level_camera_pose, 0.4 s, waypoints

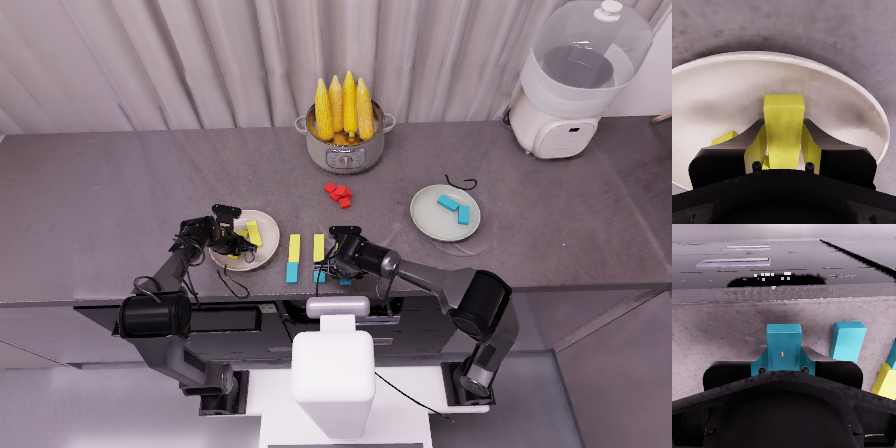R 1 869 430, -6 96 27, -100 -6 -1, 28. L -305 892 523, 6 94 35, -97 -2 23, 28. Camera 913, -2 83 56, 100 3 0
R500717358494596527400494499028 L424723381506594535403498523028

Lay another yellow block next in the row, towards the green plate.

R499725358495597526400495497000 L430710383507594534403499522000
